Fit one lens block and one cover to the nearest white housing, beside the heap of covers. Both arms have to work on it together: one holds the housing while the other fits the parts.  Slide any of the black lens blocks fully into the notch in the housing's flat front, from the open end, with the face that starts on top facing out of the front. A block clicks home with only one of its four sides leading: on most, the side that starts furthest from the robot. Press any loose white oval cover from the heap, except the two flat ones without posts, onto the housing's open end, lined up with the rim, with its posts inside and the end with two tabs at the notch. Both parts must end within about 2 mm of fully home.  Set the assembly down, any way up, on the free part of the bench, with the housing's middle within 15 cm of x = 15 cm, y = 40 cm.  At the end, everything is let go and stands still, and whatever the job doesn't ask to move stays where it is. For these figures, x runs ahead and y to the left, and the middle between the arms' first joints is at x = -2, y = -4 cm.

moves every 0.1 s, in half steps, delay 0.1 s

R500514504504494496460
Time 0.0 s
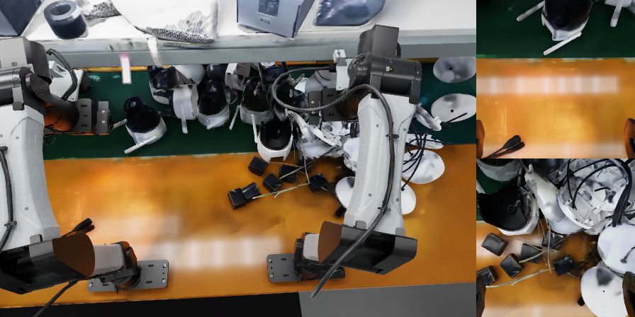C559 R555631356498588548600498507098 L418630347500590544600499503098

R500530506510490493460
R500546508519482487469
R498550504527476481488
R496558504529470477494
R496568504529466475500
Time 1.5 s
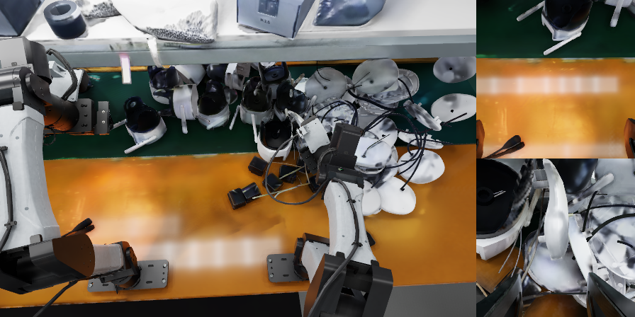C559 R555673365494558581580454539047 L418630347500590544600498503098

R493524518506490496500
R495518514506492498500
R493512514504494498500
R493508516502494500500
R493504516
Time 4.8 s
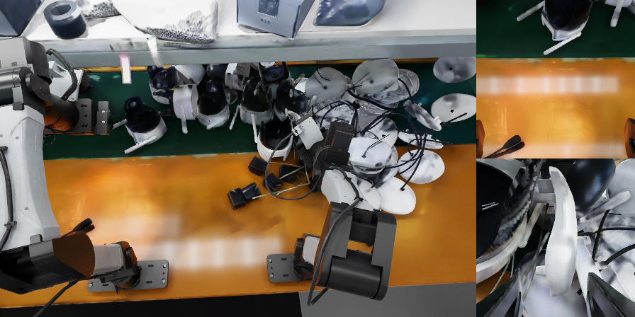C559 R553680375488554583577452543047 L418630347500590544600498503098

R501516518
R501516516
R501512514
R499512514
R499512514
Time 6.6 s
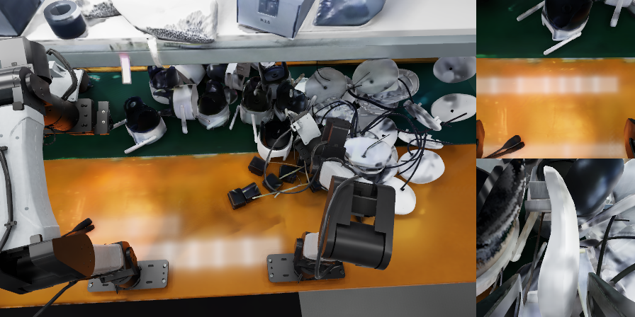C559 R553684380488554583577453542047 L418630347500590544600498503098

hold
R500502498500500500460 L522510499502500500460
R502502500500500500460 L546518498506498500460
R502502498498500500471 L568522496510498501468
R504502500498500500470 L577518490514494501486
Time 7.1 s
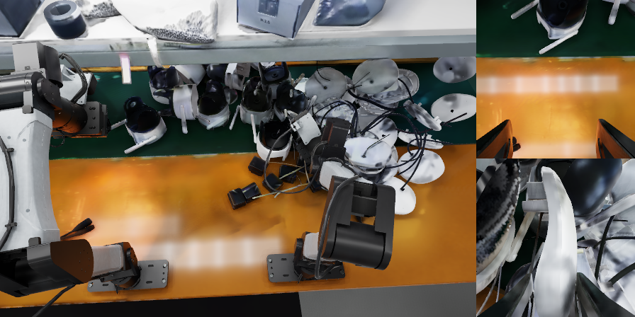C559 R553684381488554583577453542031 L423634347501590544600499502055

R504500500498500500470 L573518488514490501494
R504500496498504504490 L571522490512488499500
R504498494498508506490 L569524492512486499500
R503496490497510510490 L568524494512486499500
R503496490498510508490 L542514494512484501500
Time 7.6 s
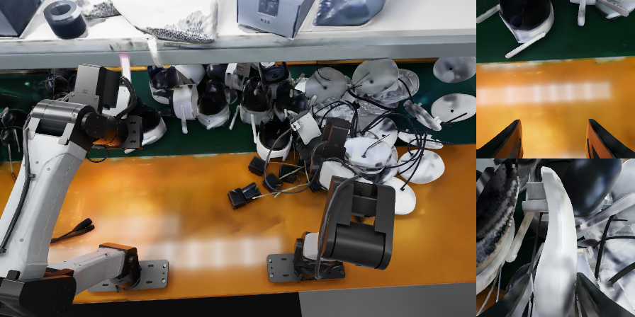C559 R553683381488554583578454541031 L441640346502587550600499499046

R501494484499510510490 L540512498512484501500
R501492480499510512490 L550514503516486501500
R499492476499510514490 L566520503516488501500
R499496478499508512490 L544514502512486501500
R499496476499506512490 L543514512512486501500
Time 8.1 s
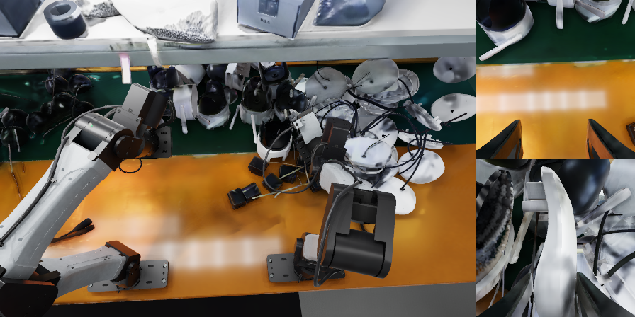C559 R553682379489553584583459537031 L455645345500584555600499501046

R499496472499506514490 L553518521514486501500
R498494468499504516490 L567524523514490501500
R497496474499502514490 L545520516510490503500
R497496474499500514490 L545516516510490503500
R496494470499500514490 L555516521512490501500
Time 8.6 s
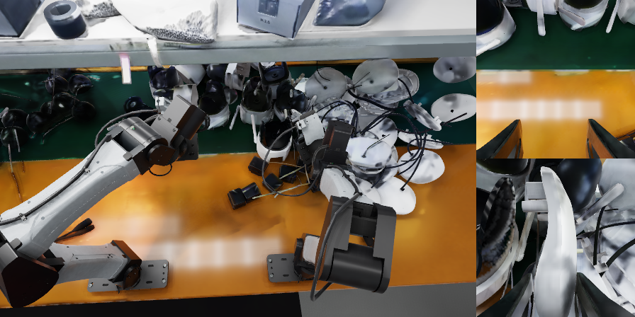C559 R553680376489553584588465533031 L468650348498580560600499505046

R494490466501500514490 L571522526514492501500
R495492472501500512490 L551512521512492501500
R496486466502500508490 L551508521514492501500
R496482458 L561504525516494499500
R498472452 L577508530518494499500
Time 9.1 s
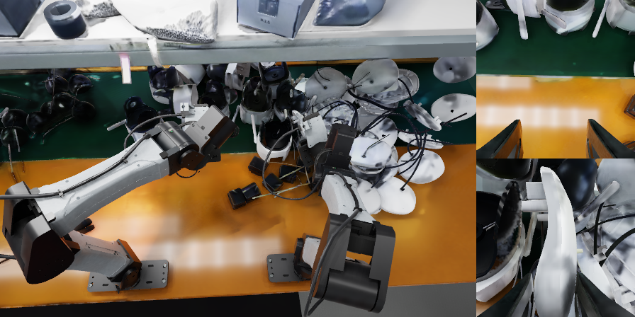C559 R553676371487552584590470532031 L480658352496577564600500507046

R500476464 L559496525516494497500
R498470458502500500490 L563488527518494495500
R497462448502500498490 L570484532520494495500
R501442442506500494490 L586494535520496495500
R504444462510500493490 L563494525516496497500
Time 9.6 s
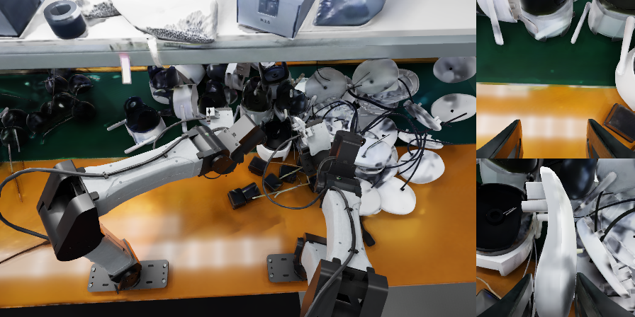C559 R552673362488555583591472531031 L492662355494573568600501508046

R519442473512498493490 L563492525516496497500
R535442474510498495490 L573488528518496495500
R544440468508496494490 L589494531518496495500
R523442479510490493490 L567494523516496497500
R521450489512486493490 L559490523516496495500
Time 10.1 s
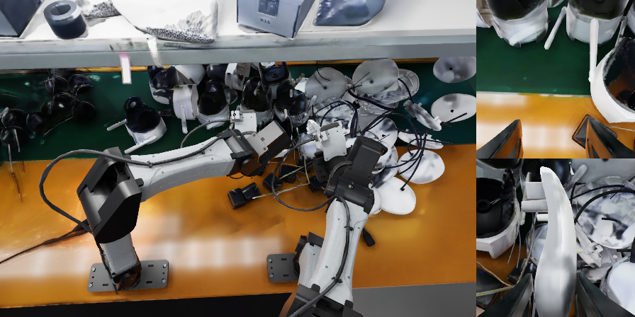C559 R561665354494554584592470525031 L507669359493569572600502509046

R522462493510486495490 L555484521516496495500
R526468495508488496490 L557484521516496495500
R520474499508486496490 L551488517514498495500
R514476499508488496490 L543486516512498495500
R504478498508488496490 L531482512510498495500
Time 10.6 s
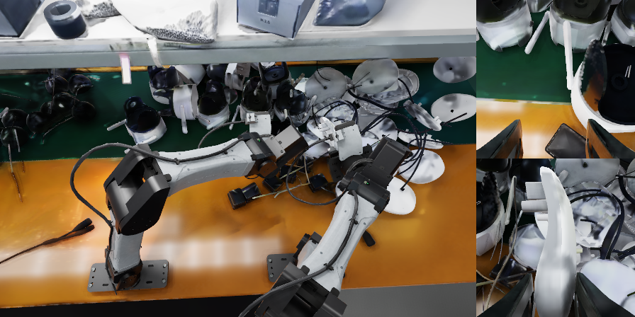C559 R567661353494552585591469526031 L514671362492566574599500510046

R502478498506490496490 L532480510510498497500
R504476500506490496490 L532482510510500497500
R508478500506492498490 L534484510510500497500
R508480498506494498490 L532486510510500497500
R508480496506494498490 L534484510510500497500
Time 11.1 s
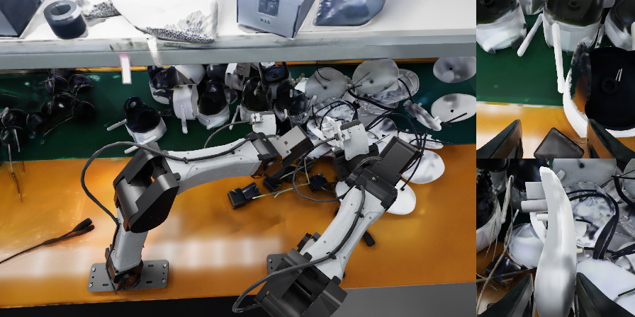C559 R570661353492552585591469528031 L517672363492565576599500511046

R506478498506494498490 L532482508510500497500
R502480500506492498490 L526480505508500496500
R498482500506492498490 L522480505508500496500
R496484498506494498490 L520480505508500496500
R496484498506494498490 L518480505508500496500
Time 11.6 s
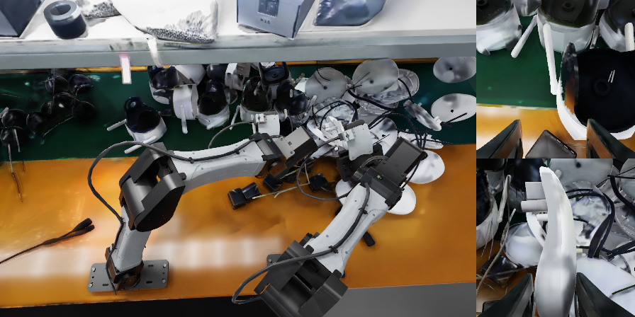C559 R571660353492552585591469528031 L519672364492564576599500510046

R496484498506496498490 L518482505508500496500
R496484498506496498490 L518482505506500496500
R496484500504496498490 L514484503
R496486500 L508490502
R498490500 L502496500
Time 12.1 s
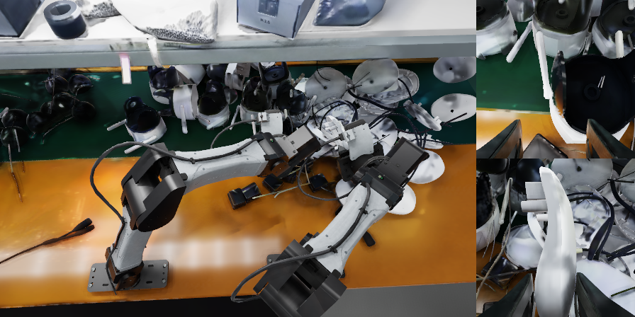C559 R571659353490551586590468529031 L521670364493562578599498510046

hold
hold
hold
hold
L501514512496498500500
L503526524494498500500
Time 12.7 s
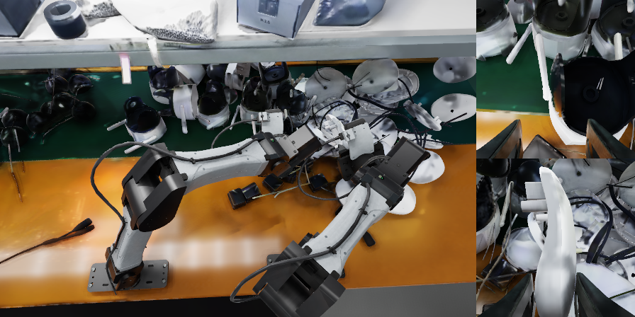C559 R570658353490550586590467530031 L521669365493562578599498511046

L500542540492498498500
L496546546492498498500
L490536544492498498500
L490528540494500500500
L494522534
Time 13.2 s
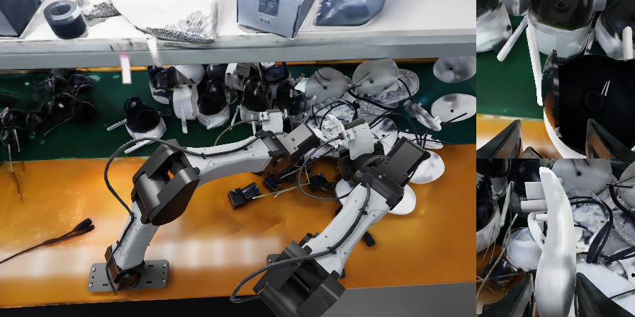C559 R570658353490550586590467530031 L522677370492564576599497513046

L494520534
L490520532
L491518528
L493516526
L493514524
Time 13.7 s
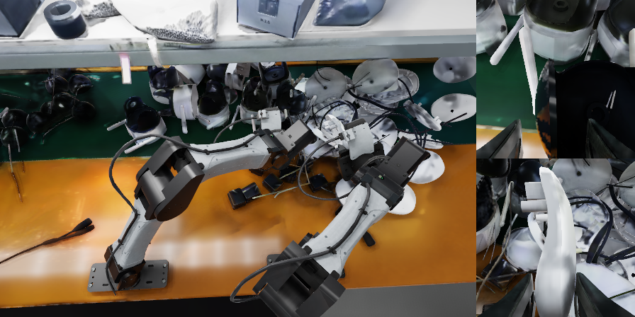C559 R570658353490550586590467530031 L522680374492564576599497512046

L493514526
L491514526
L491510522
L493506516
L493504514
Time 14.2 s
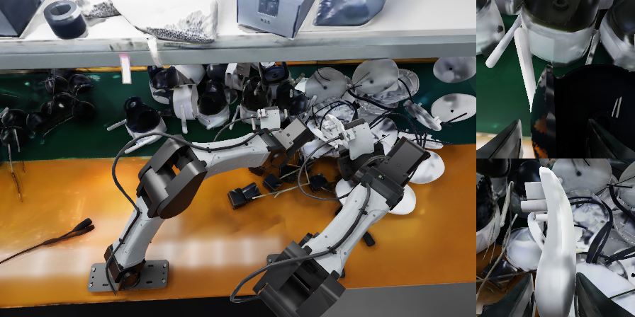C559 R570658353490550586590467530031 L522682376492564576599498512046

L493504514
L493504512
L493504512
L493504510
L496504506
hold
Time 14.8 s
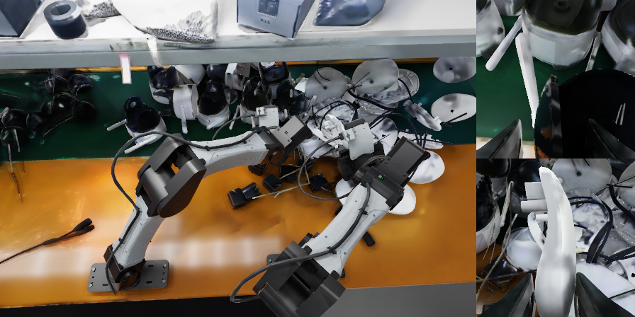C559 R570658353490550586590467529031 L521682378493565576599497512046

hold
hold
hold
L498502500500498500460
L498502500500498500460
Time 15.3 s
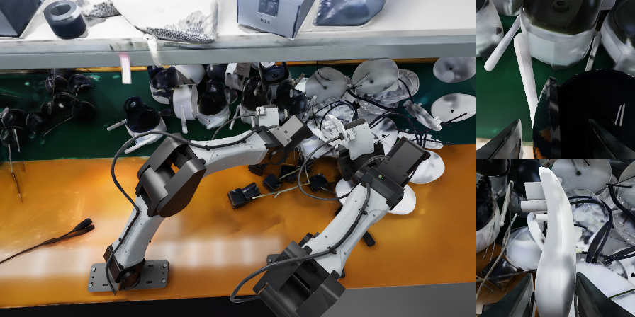C559 R571658353490550586590467529031 L521682378493565576599497511023

L498502500500498500477
L500500500500498500483
L500500500500498500483
L500500500500498500483
hold
hold
